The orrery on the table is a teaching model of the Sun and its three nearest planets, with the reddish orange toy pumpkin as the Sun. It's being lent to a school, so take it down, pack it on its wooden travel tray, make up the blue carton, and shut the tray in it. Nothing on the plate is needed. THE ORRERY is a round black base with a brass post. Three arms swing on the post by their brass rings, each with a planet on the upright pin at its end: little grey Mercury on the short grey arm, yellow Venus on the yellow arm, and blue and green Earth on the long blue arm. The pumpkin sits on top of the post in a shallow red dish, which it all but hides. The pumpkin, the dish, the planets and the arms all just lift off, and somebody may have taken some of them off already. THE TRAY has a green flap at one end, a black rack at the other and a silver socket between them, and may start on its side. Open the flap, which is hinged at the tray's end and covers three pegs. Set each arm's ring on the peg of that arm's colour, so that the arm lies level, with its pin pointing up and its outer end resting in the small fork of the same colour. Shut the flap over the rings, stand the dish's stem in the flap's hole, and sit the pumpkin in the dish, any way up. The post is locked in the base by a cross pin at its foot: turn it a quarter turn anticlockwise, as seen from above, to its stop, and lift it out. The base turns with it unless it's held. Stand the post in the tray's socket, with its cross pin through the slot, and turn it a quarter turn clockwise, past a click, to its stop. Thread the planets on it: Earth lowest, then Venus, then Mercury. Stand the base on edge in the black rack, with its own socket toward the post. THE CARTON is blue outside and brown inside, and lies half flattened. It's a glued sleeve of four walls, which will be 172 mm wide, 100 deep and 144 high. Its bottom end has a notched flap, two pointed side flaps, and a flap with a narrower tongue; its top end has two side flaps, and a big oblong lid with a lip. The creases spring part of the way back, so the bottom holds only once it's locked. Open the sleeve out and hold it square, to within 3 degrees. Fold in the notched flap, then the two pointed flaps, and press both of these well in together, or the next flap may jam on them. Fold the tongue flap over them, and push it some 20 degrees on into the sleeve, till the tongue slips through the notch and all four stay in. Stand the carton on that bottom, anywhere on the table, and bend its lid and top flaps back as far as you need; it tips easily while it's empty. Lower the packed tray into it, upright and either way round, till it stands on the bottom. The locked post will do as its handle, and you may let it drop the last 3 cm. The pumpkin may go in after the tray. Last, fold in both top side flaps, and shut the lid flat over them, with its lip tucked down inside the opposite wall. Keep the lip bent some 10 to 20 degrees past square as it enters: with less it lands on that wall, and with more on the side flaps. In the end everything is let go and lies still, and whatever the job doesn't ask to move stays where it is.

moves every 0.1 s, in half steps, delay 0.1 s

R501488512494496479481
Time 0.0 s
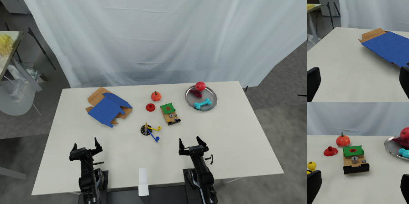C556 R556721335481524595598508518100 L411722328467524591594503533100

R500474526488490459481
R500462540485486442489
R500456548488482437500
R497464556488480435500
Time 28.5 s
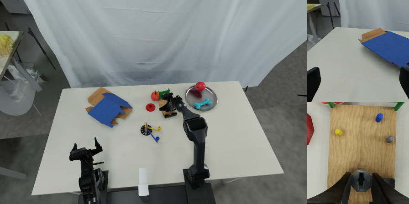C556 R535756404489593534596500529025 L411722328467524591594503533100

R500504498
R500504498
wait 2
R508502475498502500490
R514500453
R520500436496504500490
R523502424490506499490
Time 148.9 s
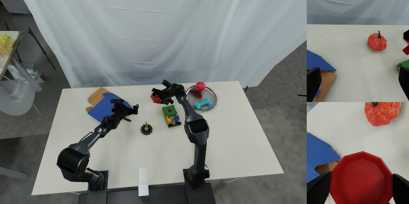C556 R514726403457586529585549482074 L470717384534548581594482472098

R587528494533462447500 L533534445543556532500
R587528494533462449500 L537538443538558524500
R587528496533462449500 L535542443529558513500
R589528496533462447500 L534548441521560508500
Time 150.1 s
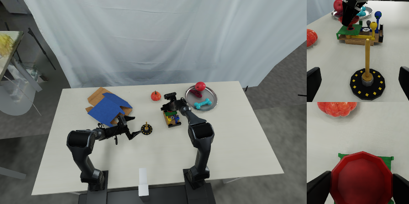C556 R536746400485588545596502527074 L481737362587529540541503409098

R510504503 L505500490494504495500
R510504503 L503500492496502496500
R510504503 L503500492496502496500
R510504503 L503500492496502496500
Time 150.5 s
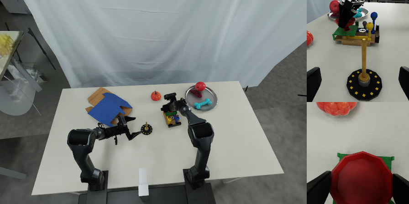C556 R536746401485588545596502527074 L481737362588528539540503409098

R508504501 L503500494
R504502500 L500502496
L500502496
hold
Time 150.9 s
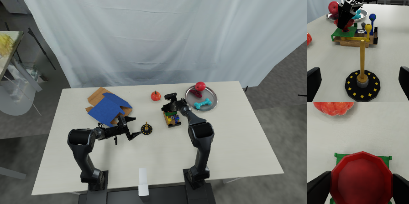C556 R537747401486588545596502526074 L482737361588527539540501408098

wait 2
R502502500
R502504500498502498500
R502504498
R502506498
R498506498
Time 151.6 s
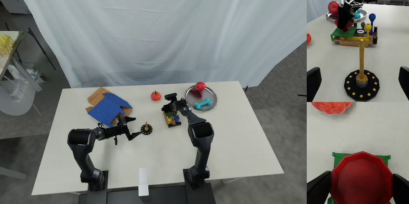C556 R538747401487588545597501526074 L482737361588527538540501408098

R498508498496500500500
R498508498
R498508498
R498508498
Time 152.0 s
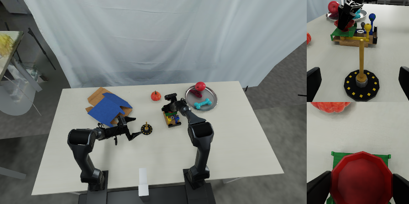C556 R538748401487589545597501526074 L482737361588527538540501408098

R498506498
R498506498
R498508498
R498506498
R498506498
R498506498
R498504498
R498496498
R498494500
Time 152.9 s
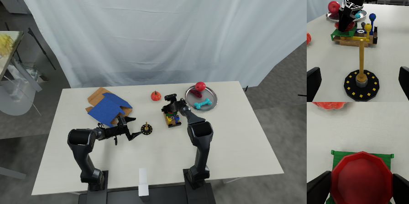C556 R538750400487589543597501526074 L482737361588527538540501408098

R498494500
R498494498
R498494500
R498496500
R498496500
R498496500
R498496500
R498496500
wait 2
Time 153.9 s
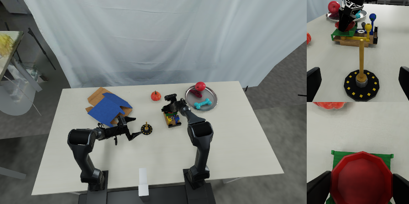C556 R538749400487589543597501526074 L482737361588527538540501408099

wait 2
R500506502
R502512502
R502510502
R502516502
R502522502
R502522502
R502520500
R502516498
